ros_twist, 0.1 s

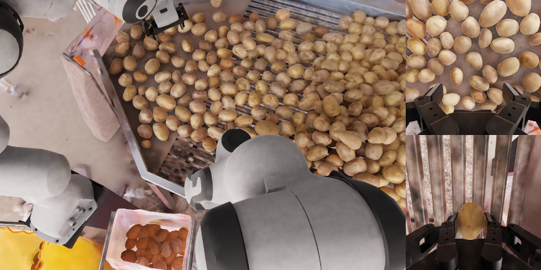R 263 -135 30, -4 -3 -100, -100 -3 4, 37. L 608 239 183, 16 -2 -99, -73 67 -13, 85. Camera 34 -153 995, 32 15 -93, 42 -91 0

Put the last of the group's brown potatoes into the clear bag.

right_twist: {linear: {x: -0.010, y: -0.021, z: 0.010}, angular: {x: 0.00, y: 0.00, z: 0.00}}
right_gripper: {position: 0.000}
left_twist: {linear: {x: 0.000, y: 0.000, z: 0.000}, angular: {x: 0.00, y: 0.00, z: 0.00}}
left_gripper: {position: 0.085}
